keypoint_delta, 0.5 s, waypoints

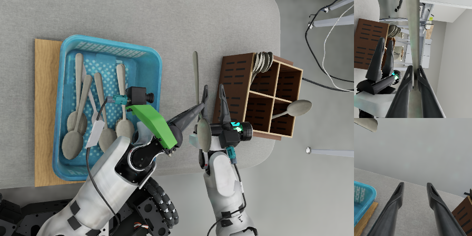R 384 545 22, -7 -8 99, 97 -25 5, 30. L 300 485 -8, 84 6 54, -1 -99 12, 7. Camera 716, 48 88 -5, 88 -48 0

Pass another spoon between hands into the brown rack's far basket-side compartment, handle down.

R419531427532347449544379438 L503500500498502500499488502
